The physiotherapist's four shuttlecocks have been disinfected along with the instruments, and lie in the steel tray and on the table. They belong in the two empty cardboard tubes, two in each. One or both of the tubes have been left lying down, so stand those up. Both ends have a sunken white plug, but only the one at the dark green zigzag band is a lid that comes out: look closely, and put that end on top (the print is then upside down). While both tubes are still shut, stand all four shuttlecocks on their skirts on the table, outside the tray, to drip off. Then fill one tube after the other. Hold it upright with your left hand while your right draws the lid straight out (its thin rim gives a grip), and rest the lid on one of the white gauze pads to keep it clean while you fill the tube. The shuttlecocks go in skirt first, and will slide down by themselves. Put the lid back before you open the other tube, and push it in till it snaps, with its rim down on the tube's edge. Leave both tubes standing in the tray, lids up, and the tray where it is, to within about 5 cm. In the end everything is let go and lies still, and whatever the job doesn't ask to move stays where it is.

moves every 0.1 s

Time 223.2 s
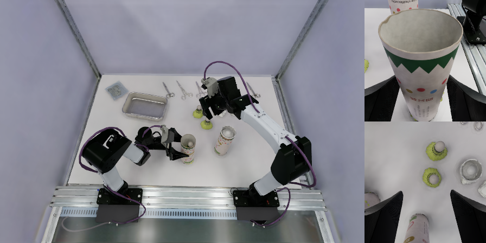C559 R534692386455570555576498565070 L512708341600500496496500400065

R518521532500509502505 L500502498
R518522532501510502505 L500502498
R521526535501511502500 L500502498
R519523530500510501500 L500502498
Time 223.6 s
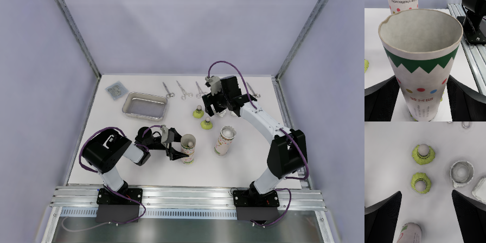C559 R539699395459570559581498559075 L512708341600500496496500400065

R520524531500511501505 L500502498
R521524532500512501505 L500502498
R523526536501513502500 L500502498
R521522530500511502500 L500501498
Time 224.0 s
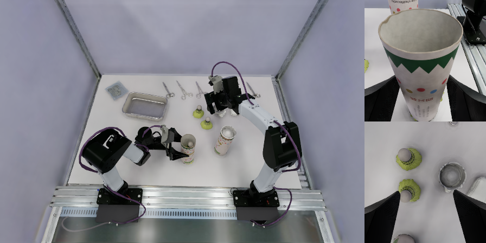C559 R544707402465571561586498551079 L512708341600500496496500400065

R521521528500511501500 L500501498
R518518525500509501500 L500502498
R517516525501509501500 L500502498
R516514524500508502500 L500502498
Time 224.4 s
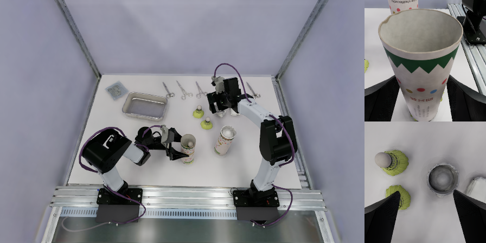C559 R548715407470573562589499545079 L512708341600500496496500400065

R515509522501508502500 L500501498
R511501519502506502500 L500501498
R509497519503505502500 L500501498
R507496518503504502500 L500502498
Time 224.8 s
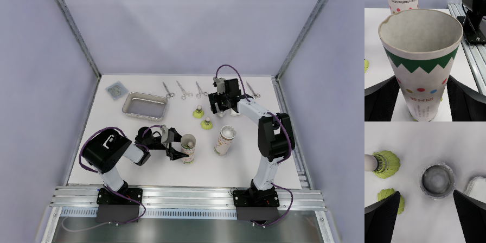C559 R551719409472574561591500542079 L512708341600500496496500400065

R508497519503504502500 L500502498
R509499518502505501500 L500502498
R509499517502505501500 L500501498
R509499517502505501500 L500501498
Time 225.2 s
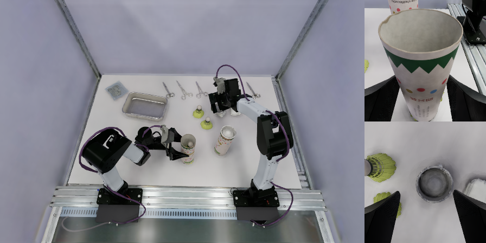C559 R552721411473574561591499541079 L512708341600500496496500400065

R508497516502504502500 L500502498
R508494515502504502500 L500502498
R507493513503503502500 L500501498
R506492512503503502500 L500501498
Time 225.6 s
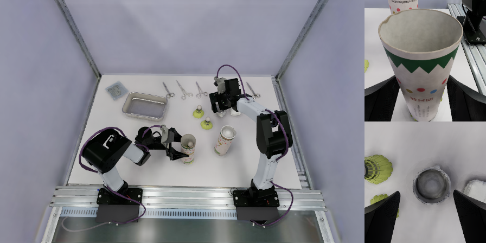C559 R552722412474574561592499540079 L512708341600500496496500400065

R505492511503503502500 L500501498
R505493511502503502500 L500502498
R504493510502503501500 L500502498
R503495508 L500502498
